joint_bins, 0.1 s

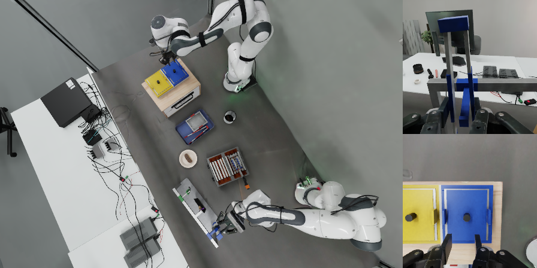R joints -14 -21 -11 -123 -6 102 62, 399 -721 380, -5 -1 -100, -99 -15 5, 33. L joints -28 5 3 -125 114 142 -133, 664 310 314, 93 18 -32, 19 -98 1, 34. Camera 563 -58 1479, -8 -15 -99, -86 50 0

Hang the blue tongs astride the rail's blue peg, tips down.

128 128 128 128 128 128 128 101 128 131 128 128 132 126 123 104
